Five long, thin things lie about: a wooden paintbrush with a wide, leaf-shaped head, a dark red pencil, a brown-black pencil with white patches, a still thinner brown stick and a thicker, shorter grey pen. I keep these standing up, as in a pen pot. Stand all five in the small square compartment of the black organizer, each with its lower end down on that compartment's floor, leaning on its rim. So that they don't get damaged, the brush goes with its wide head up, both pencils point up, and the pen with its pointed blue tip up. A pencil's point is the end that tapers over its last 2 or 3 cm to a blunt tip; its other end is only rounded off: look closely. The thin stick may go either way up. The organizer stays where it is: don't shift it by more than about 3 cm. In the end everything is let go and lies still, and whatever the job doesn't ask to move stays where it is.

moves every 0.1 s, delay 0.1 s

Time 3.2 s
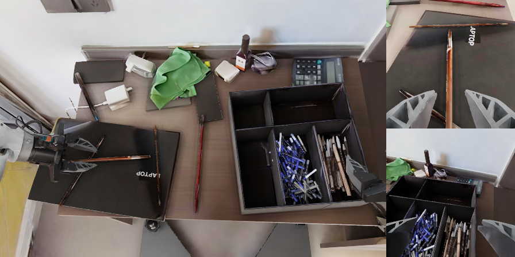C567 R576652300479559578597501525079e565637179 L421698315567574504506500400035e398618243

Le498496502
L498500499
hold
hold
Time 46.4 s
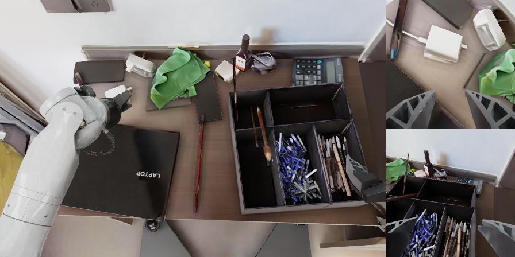C567 R576652300479559578597501525079e565637179 L437691347506587549579466551034e412632239

L466509509502501512500e498497503
L466509509502501512500e499498503
L468510508502501510500
L478507505501501507500
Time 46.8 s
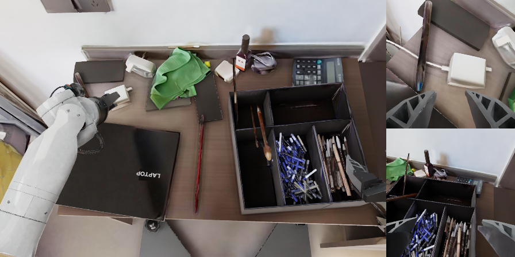C567 R576652300479559578597501525079e565637179 L424694351493585553585478547034e411631240

L482509503501500505500
L485510504501500504500
L485511503500500504500
L488508503500500503500
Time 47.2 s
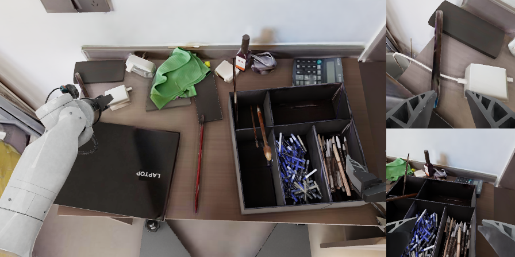C567 R576652300479559578597501525079e565637179 L417698353487583554587484546034e410629241

L490506503501500502500
L491505502501500502500
L492504501
L494504501500499502500
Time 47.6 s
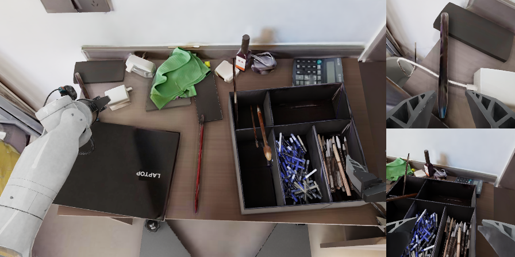C567 R576652300479559578597501525079e565637179 L413700354485582555588486545034e410629242

L494503502
L496503502500500501500
L495503502
L496502501501500501500
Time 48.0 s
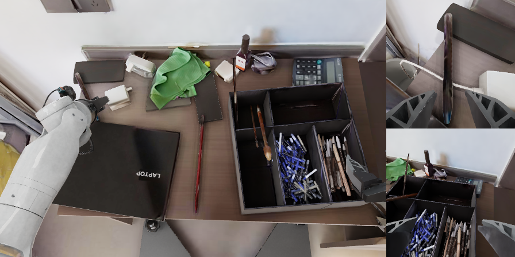C567 R576652300479559578597501525079e565637179 L412701355483582555588487546034e410629243

L497501500
hold
hold
hold
